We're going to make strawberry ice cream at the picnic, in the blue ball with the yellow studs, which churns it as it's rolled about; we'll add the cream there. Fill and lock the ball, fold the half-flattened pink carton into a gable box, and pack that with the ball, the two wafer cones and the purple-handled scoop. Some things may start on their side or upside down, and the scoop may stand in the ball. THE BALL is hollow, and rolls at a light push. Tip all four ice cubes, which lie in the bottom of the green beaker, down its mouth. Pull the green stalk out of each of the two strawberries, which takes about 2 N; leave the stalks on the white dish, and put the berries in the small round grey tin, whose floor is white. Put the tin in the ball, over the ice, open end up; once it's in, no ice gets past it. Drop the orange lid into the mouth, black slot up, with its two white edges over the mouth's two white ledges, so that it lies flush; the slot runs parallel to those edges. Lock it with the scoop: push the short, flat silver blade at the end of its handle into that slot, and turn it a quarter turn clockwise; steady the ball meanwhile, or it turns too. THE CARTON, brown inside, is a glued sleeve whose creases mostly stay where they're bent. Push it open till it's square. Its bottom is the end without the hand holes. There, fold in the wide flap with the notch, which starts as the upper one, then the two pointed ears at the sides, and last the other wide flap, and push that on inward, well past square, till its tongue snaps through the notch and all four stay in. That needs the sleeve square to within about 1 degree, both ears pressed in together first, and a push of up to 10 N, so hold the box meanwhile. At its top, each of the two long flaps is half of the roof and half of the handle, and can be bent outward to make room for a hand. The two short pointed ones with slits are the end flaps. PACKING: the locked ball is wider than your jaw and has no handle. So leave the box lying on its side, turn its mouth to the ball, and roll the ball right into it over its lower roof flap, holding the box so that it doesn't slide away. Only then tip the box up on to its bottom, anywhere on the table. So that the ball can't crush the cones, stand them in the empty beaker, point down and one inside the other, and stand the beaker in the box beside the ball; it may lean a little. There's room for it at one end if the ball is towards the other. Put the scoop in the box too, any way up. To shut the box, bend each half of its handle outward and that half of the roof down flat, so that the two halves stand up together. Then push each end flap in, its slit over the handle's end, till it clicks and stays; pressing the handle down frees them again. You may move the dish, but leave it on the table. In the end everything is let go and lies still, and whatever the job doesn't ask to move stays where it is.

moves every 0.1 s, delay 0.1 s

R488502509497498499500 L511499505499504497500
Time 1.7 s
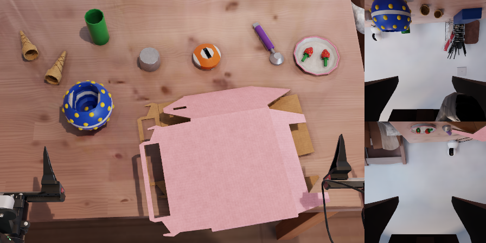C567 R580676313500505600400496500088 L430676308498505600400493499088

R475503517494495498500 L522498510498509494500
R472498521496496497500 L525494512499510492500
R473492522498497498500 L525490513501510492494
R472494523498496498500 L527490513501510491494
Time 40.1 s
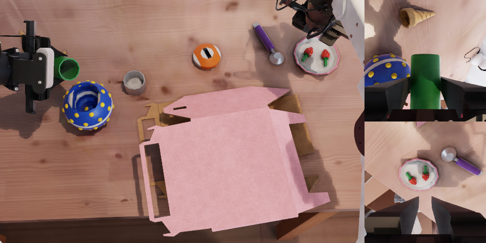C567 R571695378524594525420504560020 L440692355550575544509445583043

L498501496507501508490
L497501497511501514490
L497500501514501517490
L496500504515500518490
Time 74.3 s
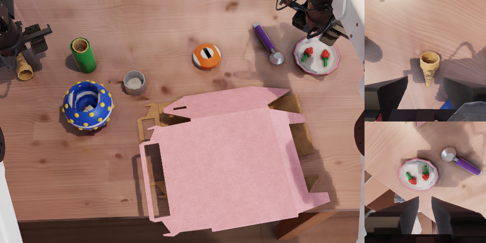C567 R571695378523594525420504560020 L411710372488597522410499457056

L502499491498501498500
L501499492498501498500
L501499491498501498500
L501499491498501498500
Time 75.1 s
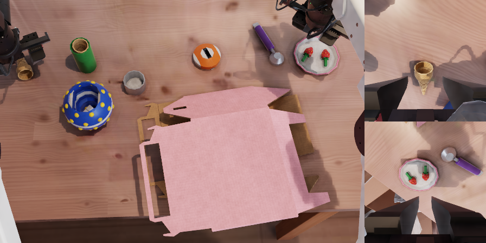C567 R571695378523594525420504560020 L410711367490598518409499458056

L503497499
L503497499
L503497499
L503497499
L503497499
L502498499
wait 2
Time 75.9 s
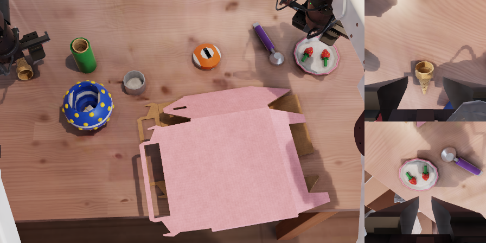C567 R571695378523594525420504560020 L411711367491598518409499458056

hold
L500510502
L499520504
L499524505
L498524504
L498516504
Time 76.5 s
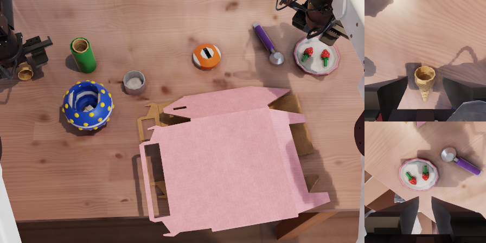C567 R571695378523594525420504560020 L411716368491598518409499459056

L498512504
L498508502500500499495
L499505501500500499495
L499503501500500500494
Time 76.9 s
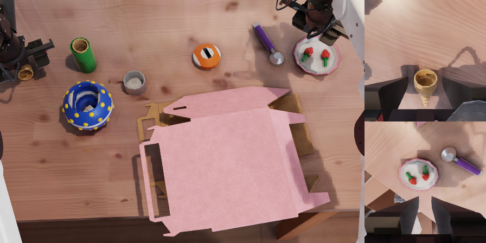C567 R571695378523594525420504560020 L410719368492598518409500459055

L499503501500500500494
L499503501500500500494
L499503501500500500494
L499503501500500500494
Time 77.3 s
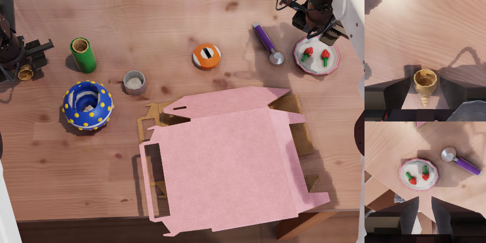C567 R571695378523594525420504560020 L410719368492598518409500459047

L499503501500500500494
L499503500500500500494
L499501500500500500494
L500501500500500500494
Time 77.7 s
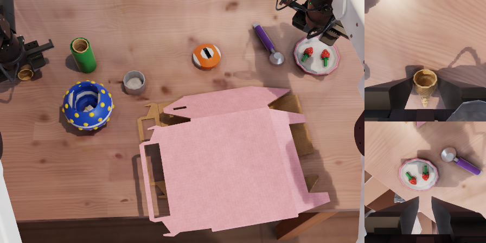C567 R571695378523594525420504560020 L410720369492598518409500459039

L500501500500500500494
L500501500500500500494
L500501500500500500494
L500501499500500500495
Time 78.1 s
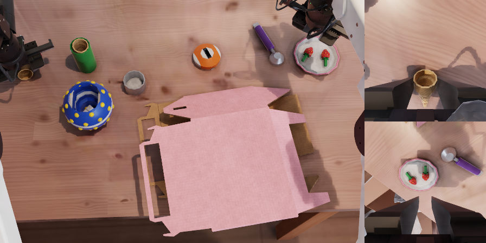C567 R571695378523594525420504560020 L410720369492598518409500459033

L500501499500500500495
L500495499500500500507
L500488499
L500483499
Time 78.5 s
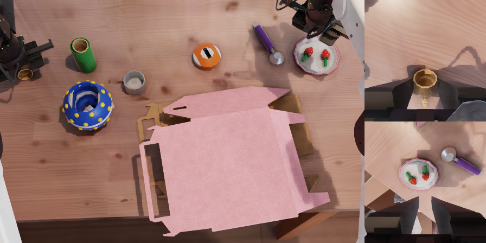C567 R571695378523594525420504560020 L410720369492598518409500459033

L500480500
L500486499
L500493498
L500497498
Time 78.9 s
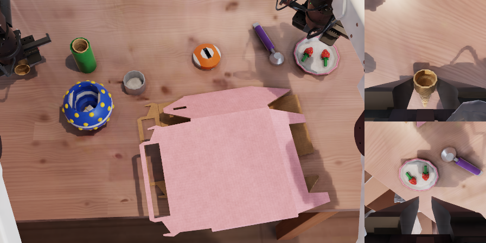C567 R571695378523594525420504560020 L410715369492598519409500459033

L500497499
L500497499
L500497499
L500497499
L500497499
L500497499
L500497500
hold
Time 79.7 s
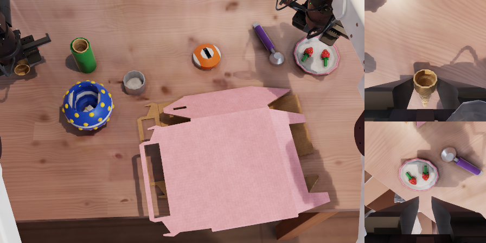C567 R571695378523594525420504560020 L410714369492598518409500459033

hold
hold
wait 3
L507485501501496494500
L514470502503491488500
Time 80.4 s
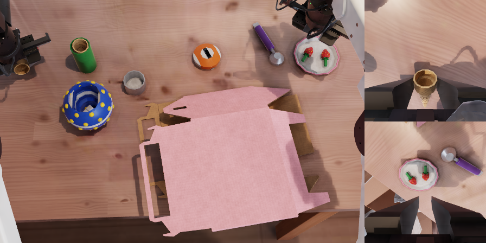C567 R571695378523594525420504560020 L410713369493598518409501458033

L518461503504488483500
L519460502503487482500
L519462501502487482500
L520463500502487483500
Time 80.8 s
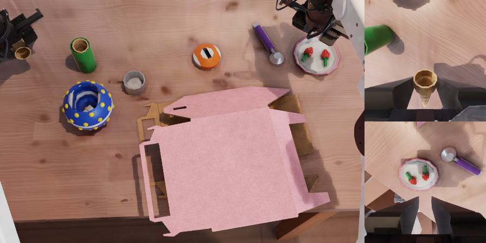C567 R571695378523594525420504560020 L416699371508597525418520447033

L520463501502488482500
L519463502503488482500
L518469501501488482500
L518474501499488483500
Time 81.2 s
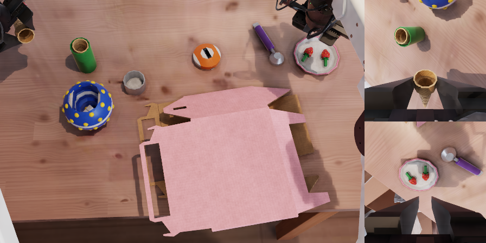C567 R571695378523594525420504560020 L422686372523592531431537438033

L518482501496488483500
L517491501493489482500
L516500501491489482500
L516503500490490482500
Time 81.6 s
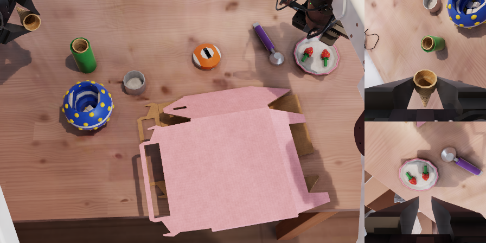C567 R571695378523594525420504560020 L429677374539586534452550428033

L516502501490490482500
L516502501490491481500
L515503501490491481500
L514503501490491482500
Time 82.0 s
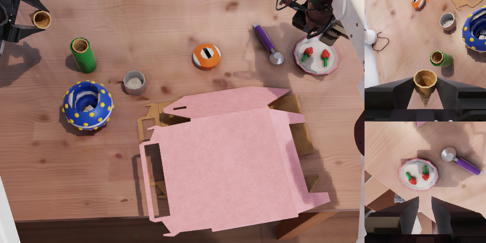C567 R571695378523594525420504560020 L434676375554579531472551418033

L514502501490491482500
L513502502490491482500
L512501502489492483500
L511500502488492483500
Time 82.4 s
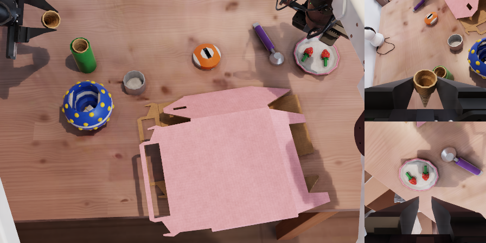C567 R571695378523594525420504560020 L439677375567569529492545411033

L510502501486493483500
L509502500485493484500
L509502499484494484500
L510501499484494483500
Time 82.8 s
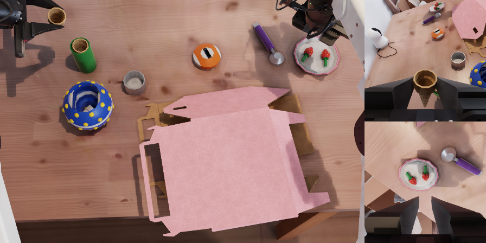C567 R571695378523594525420504560020 L442676376577558527508532406033

L510502498484494483500
L510501499484494483500
L509501500485493483500
L509501501485493483500
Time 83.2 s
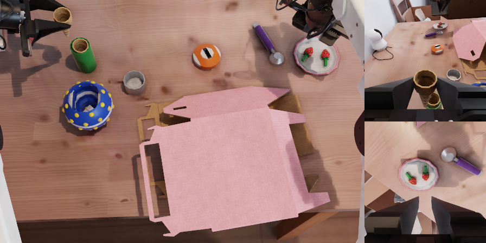C567 R571695378523594525420504560020 L445676376586546523520512403033

L505499502491496490500
L503495501497498495500
L502499499498500498500
hold
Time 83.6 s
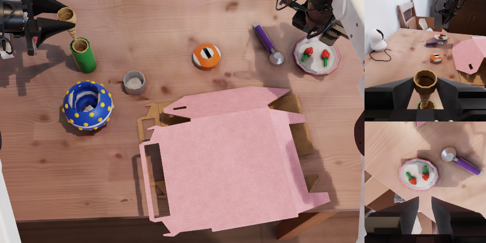C567 R571695378523594525420504560020 L446676376589539524525501403033

hold
L501504499
L501504499
L501502499
